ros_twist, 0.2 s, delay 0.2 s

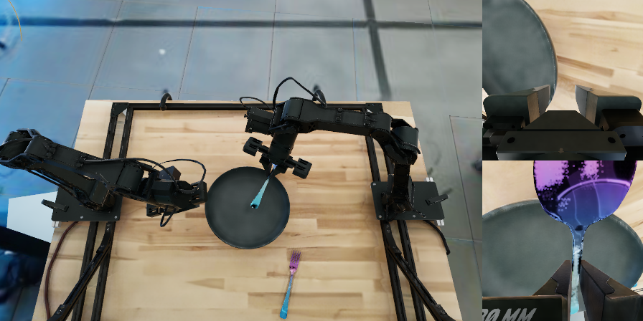R 41 -60 168, -34 18 -92, -47 -88 0, 6. L -48 162 152, 4 -47 -88, -11 87 -47, 31. Camera -295 26 1030, 40 0 -91, 0 -100 0

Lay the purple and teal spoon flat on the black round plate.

right_twist: {linear: {x: -0.065, y: 0.110, z: -0.043}, angular: {x: -0.03, y: -0.01, z: -0.24}}
right_gripper: {position: 0.000}
left_twist: {linear: {x: 0.000, y: 0.000, z: 0.000}, angular: {x: 0.00, y: 0.00, z: 0.00}}
left_gripper: {position: 0.032}
